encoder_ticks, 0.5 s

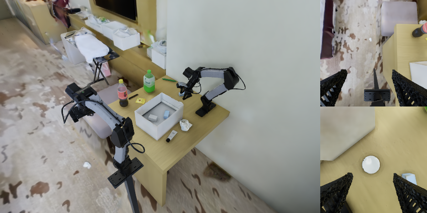R joints 8 54 36 -53 -23 -44, 181 -307 93, 24 43 -87, 82 -57 -5, 86. L joints 12 76 99 -85 6 12, 272 439 311, 48 0 -88, -3 -100 -2, 94. Camera -546 628 1040, 54 -51 -67, -68 -73 0
2136,2665,2459,1445,1783,1552,86,2181,2913,3179,1085,2114,2180,94

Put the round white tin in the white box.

2147,2661,2360,1582,1730,1498,85,2181,2913,3179,1085,2114,2180,94
